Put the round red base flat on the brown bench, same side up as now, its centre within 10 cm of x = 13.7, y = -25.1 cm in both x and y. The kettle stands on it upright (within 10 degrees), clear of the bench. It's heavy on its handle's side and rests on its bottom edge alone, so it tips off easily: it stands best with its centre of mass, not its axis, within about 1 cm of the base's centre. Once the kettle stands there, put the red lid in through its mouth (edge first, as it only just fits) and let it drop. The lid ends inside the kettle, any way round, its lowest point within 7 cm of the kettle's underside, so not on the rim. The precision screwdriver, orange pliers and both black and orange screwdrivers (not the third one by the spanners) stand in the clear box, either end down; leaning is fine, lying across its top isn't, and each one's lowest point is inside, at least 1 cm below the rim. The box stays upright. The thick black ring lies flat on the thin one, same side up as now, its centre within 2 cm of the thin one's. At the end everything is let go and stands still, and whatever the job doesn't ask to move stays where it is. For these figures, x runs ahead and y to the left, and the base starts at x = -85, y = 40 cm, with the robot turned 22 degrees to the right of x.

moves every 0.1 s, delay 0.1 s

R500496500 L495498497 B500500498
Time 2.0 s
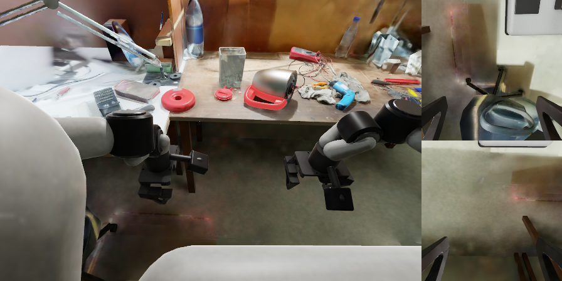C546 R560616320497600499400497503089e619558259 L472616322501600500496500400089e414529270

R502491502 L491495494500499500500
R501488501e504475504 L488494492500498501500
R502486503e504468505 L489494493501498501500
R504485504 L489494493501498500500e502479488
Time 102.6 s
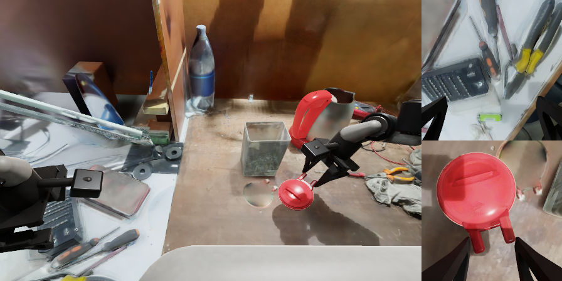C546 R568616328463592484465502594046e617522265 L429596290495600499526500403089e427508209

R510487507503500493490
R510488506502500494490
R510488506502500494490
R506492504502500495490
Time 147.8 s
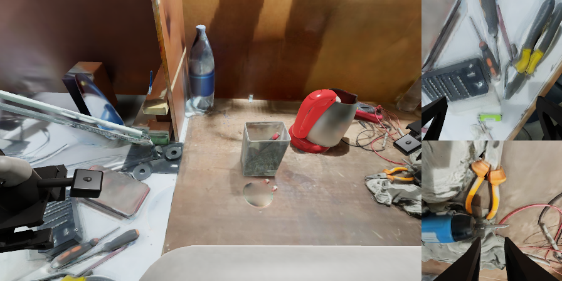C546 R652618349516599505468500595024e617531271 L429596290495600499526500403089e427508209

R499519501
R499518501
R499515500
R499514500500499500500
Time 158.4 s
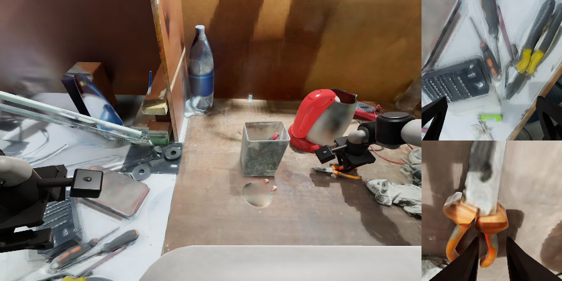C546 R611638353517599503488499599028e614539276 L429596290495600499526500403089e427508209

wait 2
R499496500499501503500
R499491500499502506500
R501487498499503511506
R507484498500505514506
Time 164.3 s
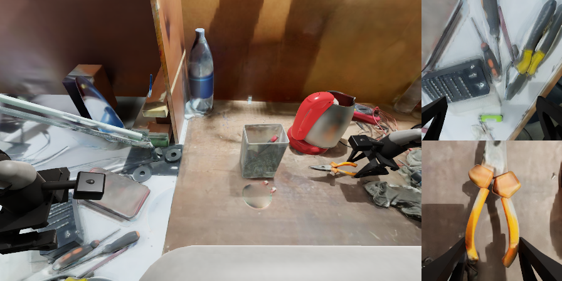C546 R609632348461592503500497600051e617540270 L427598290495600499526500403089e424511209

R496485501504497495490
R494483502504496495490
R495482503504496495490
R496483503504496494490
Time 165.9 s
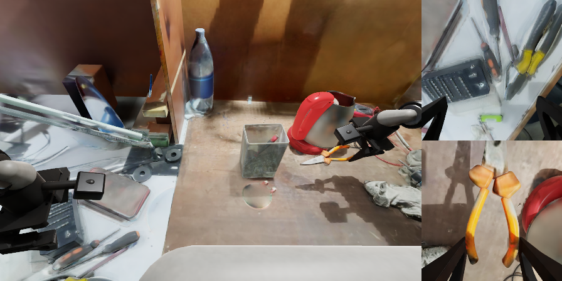C546 R597614350481597513475482595051e618525263 L427598290495600499526500403089e424511209

R497485502504497496490
R497485501504497496490
R498484501504496495490
R496482501504496495490
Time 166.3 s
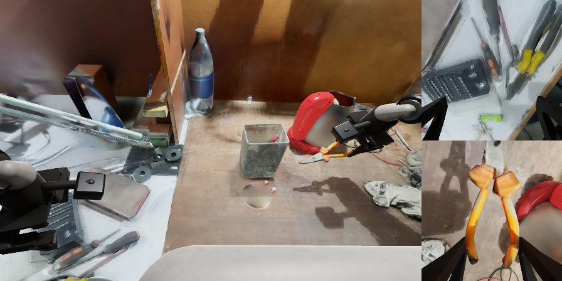C546 R594610350485598516468480593051e617523262 L427598290495600499526500403089e424511209

R496481502504496495490
R496483501504496494490
R499487500503497496490
R499487500503497496490
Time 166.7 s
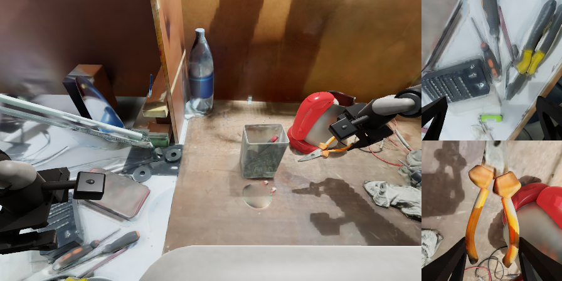C546 R592604351490597521461477589051e617520260 L427598290495600499526500403089e424511209

R499485500503497495490
R495482500503496495490
R496482500503496495490
R499483499503497495490
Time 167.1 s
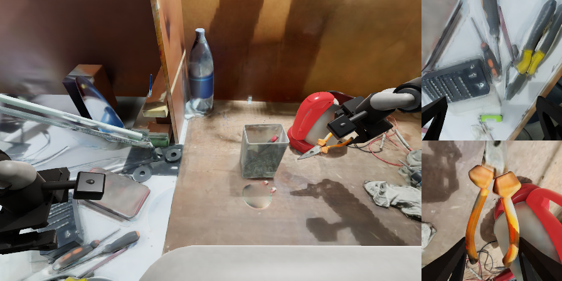C546 R589600352494597525454475585051e617518259 L427598290495600499526500403089e424511209

R499485499503497496490
R499484499503497495490
R499483499503496495490
R497482500503496495490
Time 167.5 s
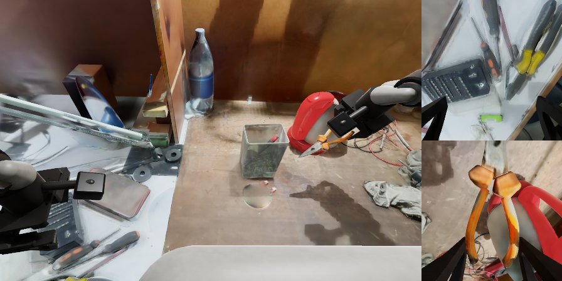C546 R587594353498596529448474582051e617516258 L427598290495600499526500403089e424511209

R498483500503496494490
R497483499503496494490
R499486499503497496490
R500486499503497496490
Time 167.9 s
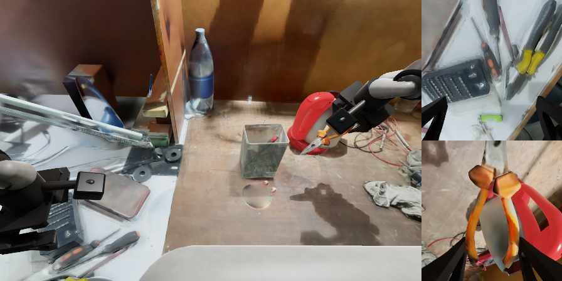C546 R585589353502594533442474577051e616514256 L427598290495600499526500403089e424511209

R499485500503497495490
R496482500503496495490
R496483500503496495490
R498483500503496495490
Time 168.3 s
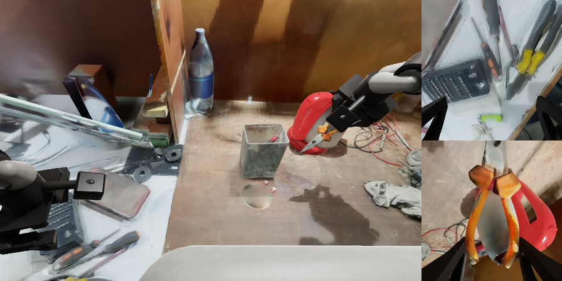C546 R584585354505593538436474573051e616512255 L427598290495600499526500403089e424511209

R498485499503496495490
R497485500503496495490
R496485500503496495490
R495483501503496495490
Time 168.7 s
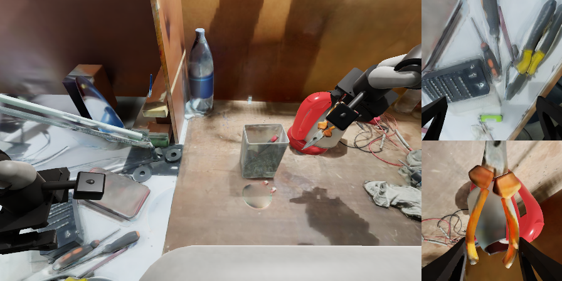C546 R582580354508591542431475568051e616511254 L427598290495600499526500403089e424511209

R494482501503495495490
R495481502504495494490
R495485501503496495490
R494486501503496496490
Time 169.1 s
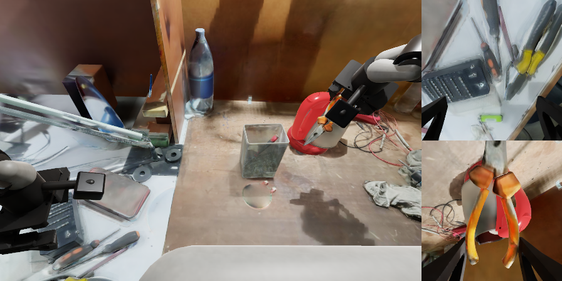C546 R579575355511588546425477562051e615510254 L427598290495600499526500403089e424511209

R493485502503496495490
R490484502504495494490
R488484503504495495490
R489485503504495495490
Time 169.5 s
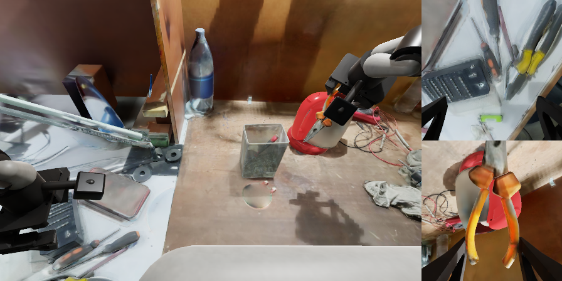C546 R576571356514585551421479557051e615509254 L427598290495600499526500403089e424511209

R493487502503496496490e495492499
R491489502503496496490e495492500
R490487504504496495490
R488485507505496495490
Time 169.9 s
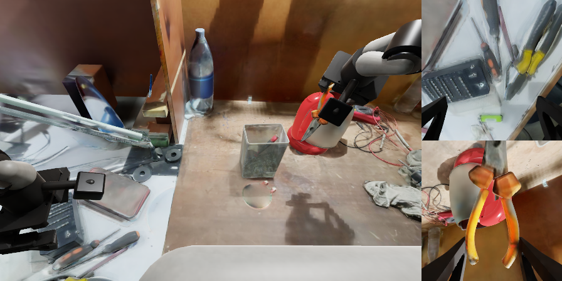C546 R572568356515583554416482551051e614508255 L427598290495600499526500403089e424511209

R488489504504496495490
R487490503503495496490
R489490502503496496490
R490491503504496495490
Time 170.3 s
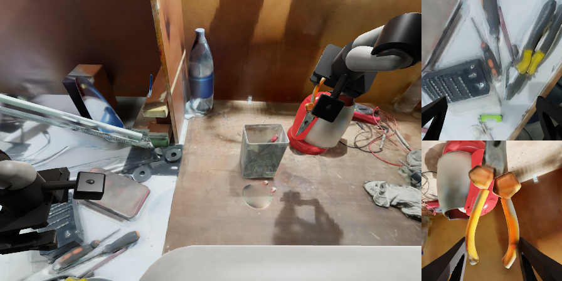C546 R568565359516579559412484545051e613509258 L427598290495600499526500403089e424511209

R487492503504496495490
R485494502503495495490e494495506
R485494502503495495490e494493506
R486490505505496495490
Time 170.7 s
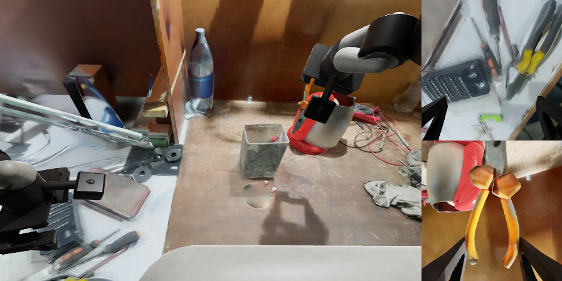C546 R562565359517576563408489538051e612509260 L427598290495600499526500403089e424511209

R492489507505497497490
R492494504503497497490
R490496503503497496490
R487496503504496495490
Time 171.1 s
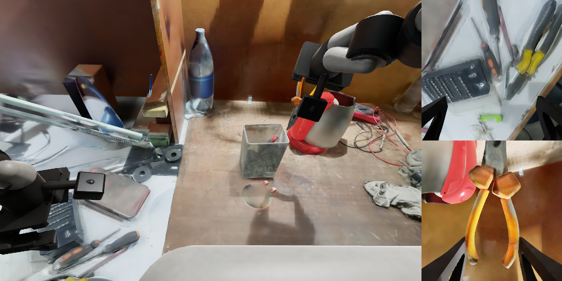C546 R557562362517571569406491532051e611508263 L427598290495600499526500403089e424511209

R489498502503497495490
R490497502502497496490e494494505
R489497501502497497490e493492504
R493493504504498498490
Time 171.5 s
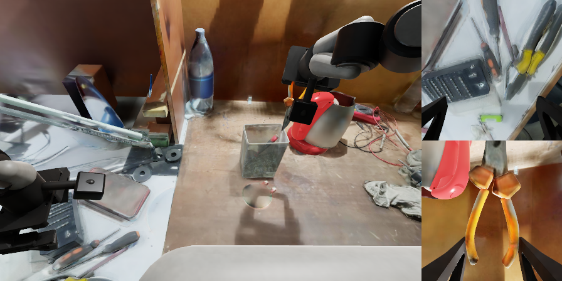C546 R552563362517568571404496527051e609509266 L427598290495600499526500403089e424511209

R494492505504498498490
R494496503503498498490
R495497503502498498490
R496498502502499498490
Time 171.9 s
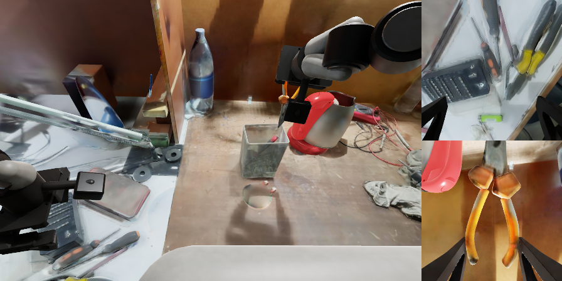C546 R549562363516565574403498523051e608508268 L427598290495600499526500403089e424511209

R497498502502499498490
R498499501
R499498501501500498490e495493501
R499499502501500498490e495493501
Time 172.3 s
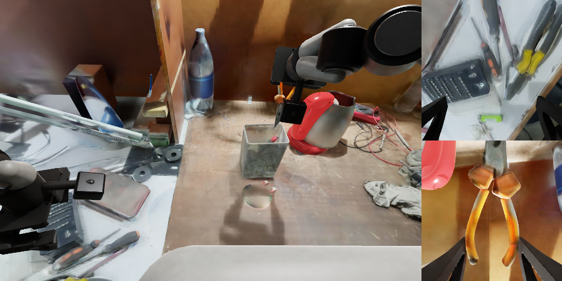C546 R546562364515563576402499520051e607509270 L427598290495600499526500403089e424511209

R498495503502499498490
R497493504503499499490
R498496503503499499490
R498497502502499499490
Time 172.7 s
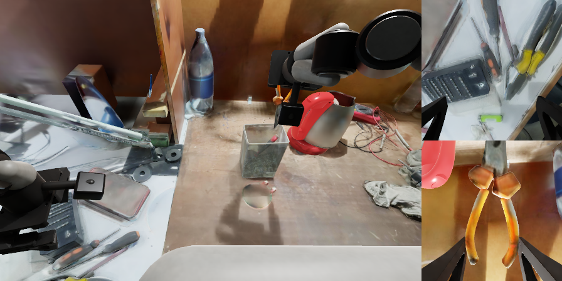C546 R545562364516562577402502519051e606508271 L427598290495600499526500403089e424511209

R497498501502499498490
R497499501
R498498501501499499490
R501497502
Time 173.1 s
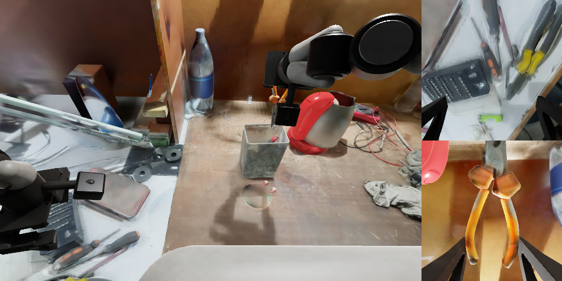C546 R542562365514560579401503516051e605508272 L427598290495600499526500403089e424511209

R503498502e497494499
R503498501e497494499
R502496501
R501495501
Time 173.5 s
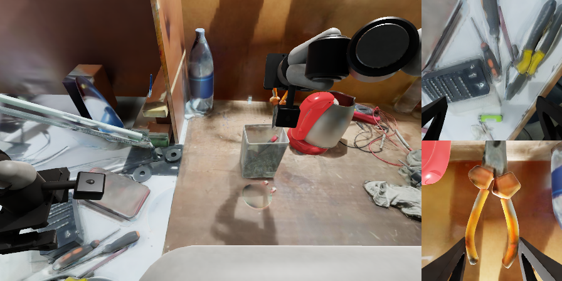C546 R543563365516560579401505516051e605507272 L427598290495600499526500403089e424511209

R501496501
R501496501
R502496501
R502496501
R502496501
R502496501
R502496501
R502497501
R501497500
R501497500
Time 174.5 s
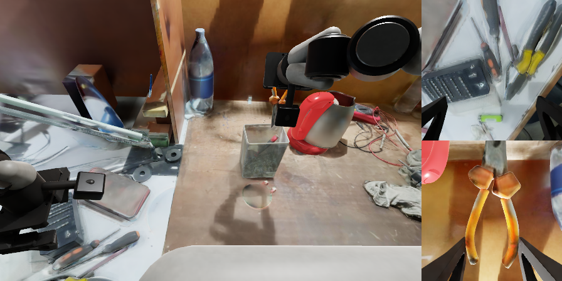C546 R542563365515560579401504516051e605507272 L427598290495600499526500403089e424511209

R501498500
R501498500
R501498500
hold
hold
R501498500
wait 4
R498503499502500498490
R497508499504500497490
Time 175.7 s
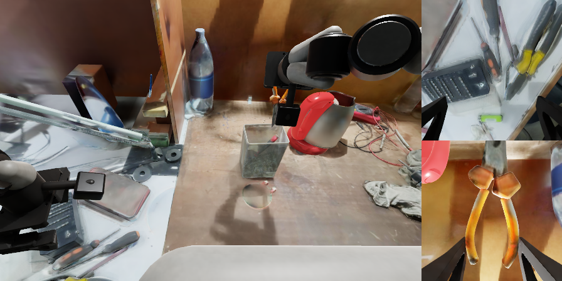C546 R543562365515559579401504516051e605507272 L427598290495600499526500403089e424511209

R498514498503500497490
R496519494
R497518495500499498490
R498516495
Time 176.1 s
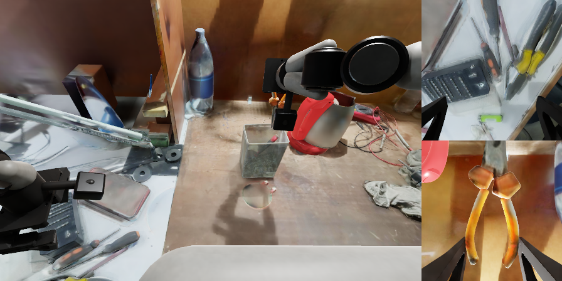C546 R543565365517555582402505517051e605509273 L427598290495600499526500403089e424511209

R498516494
R498516495
R498518495
R498517495
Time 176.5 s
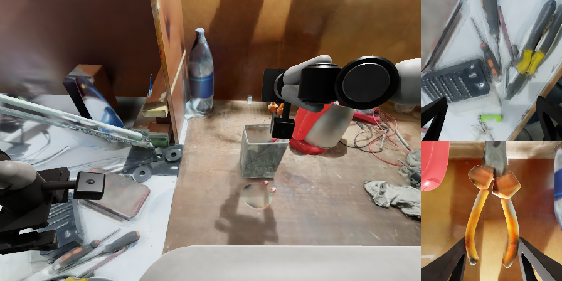C546 R543570364517555582402505517051e605511274 L427598290495600499526500403089e424511209

R499517495e496501505
R500517495e496501505
R500516496
R499510500
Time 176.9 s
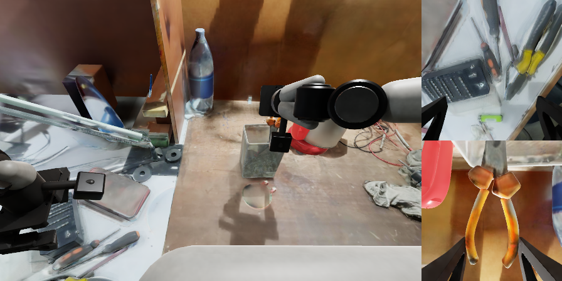C546 R543578362517556581402506517051e604512276 L427598290495600499526500403089e424511209

R499514498
R499519495
R500520495
R500516496
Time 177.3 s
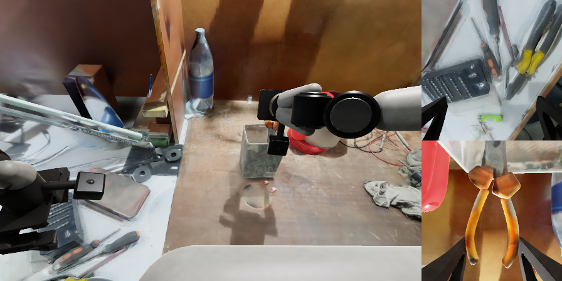C546 R542581362516555582401505516051e604514277 L427598290495600499526500403089e424511209

R500516496
R500517496
R501519495
R501515496
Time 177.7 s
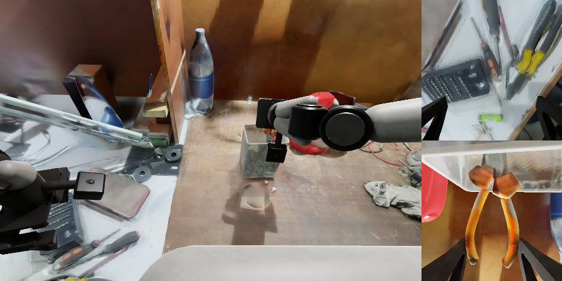C546 R542586361516555582401505516051e604517278 L427598290495600499526500403089e424511209

R500514497
R500516497
R501520495
R501519494
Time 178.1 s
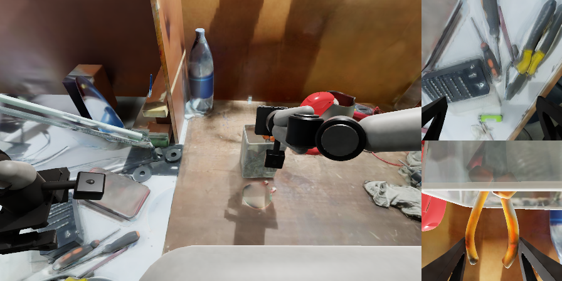C546 R542591360516555582401505516051e603519280 L427598290495600499526500403089e424511209

R501512496500500499514
R500506497500500499513
R500503498500500499512
R500503498
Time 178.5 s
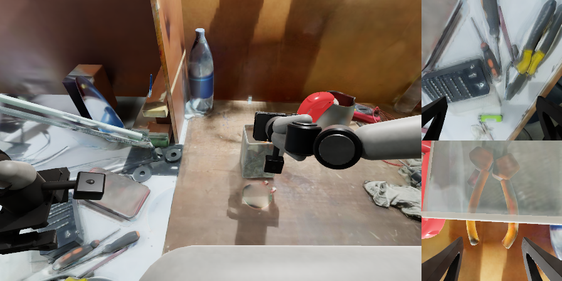C546 R542594359516555582401505516061e603521281 L427598290495600499526500403089e424511209

R500504498
R500504498
R500504498
R500499496
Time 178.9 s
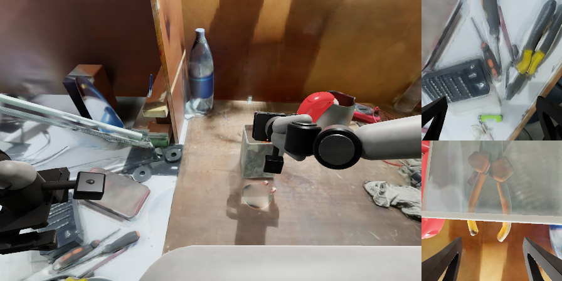C546 R542594359516555582401504516062e603521281 L427598290495600499526500403089e424511209

R500495494
R500491492
R499487490
R501488490
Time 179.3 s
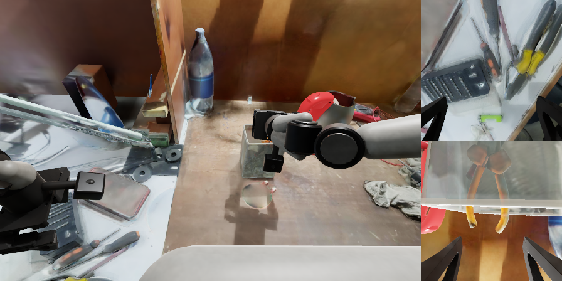C546 R541591358516554583401504516062e603520280 L427598290495600499526500403089e424511209

R500490490
R500490490
R500489489
R500488490
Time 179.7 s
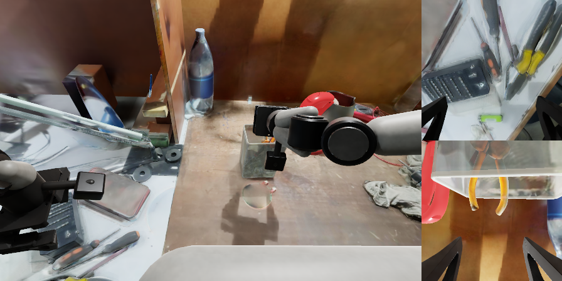C546 R541586356516554583401504516062e604516277 L427598290495600499526500403089e424511209

R501489490
R501494493e497488496
R501498496e497491499
R500501497
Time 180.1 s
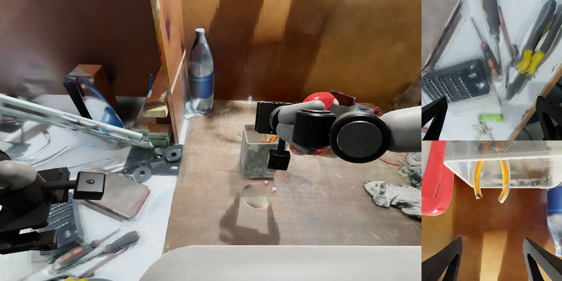C546 R541582353517554582402505517062e605513274 L427598290495600499526500403089e424511209

hold
hold
R504500500e501498498
R517499503500500499500e505495489
R534498506501500498500e509491477
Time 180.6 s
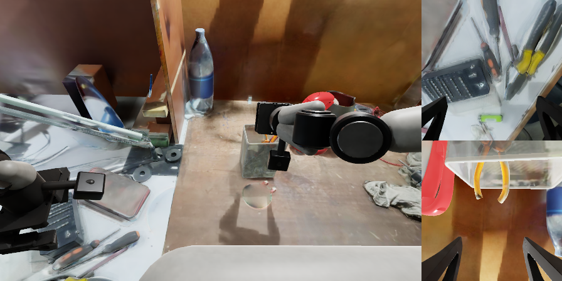C546 R541582353516554582401505516062e605512273 L427598290495600499526500403089e424511209

R555497506501500497500e513488464
R566496502501500497500e514487454
R573493497501501497500e512487448
R576494489e509488444
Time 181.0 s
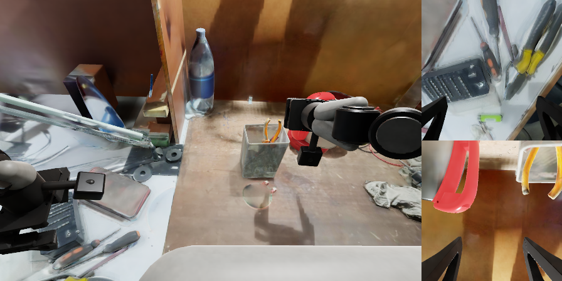C546 R561580355516552584401506515062e609508260 L427598290495600499526500403089e424511209

R574494481499501499500e505490443
R568495476498501500500e501492446
R556496475498502501500e498495453
R542498477498502501500e496497465
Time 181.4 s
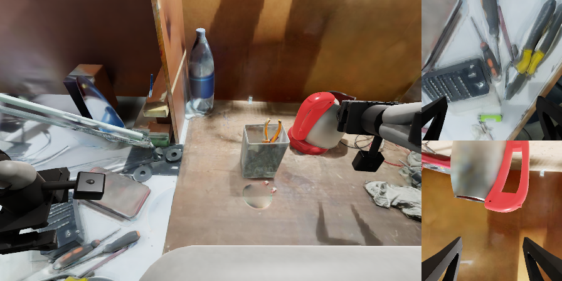C546 R587578349516553583401506515062e611505240 L427598290495600499526500403089e424511209

R525500483e497498478
R511500492e498499490
R502501497
R500502498
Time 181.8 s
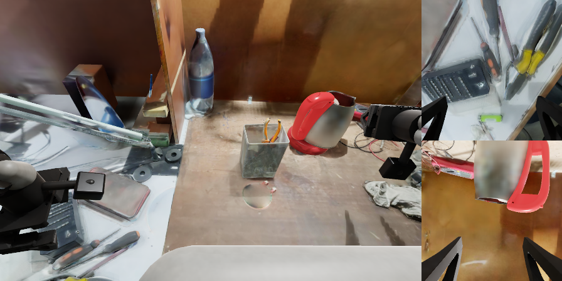C546 R596577344517554583402505517062e610504231 L427598290495600499526500403089e424510210

R500503497
R500502498
R500503498
R500502498
R500502498
R500503498
R499503498
R500502498
R500502497
R500502497
R499502498
R499503498 L504506507500499501494
R499503498 L507513514499497503494
R500503497 L511517522498497504483
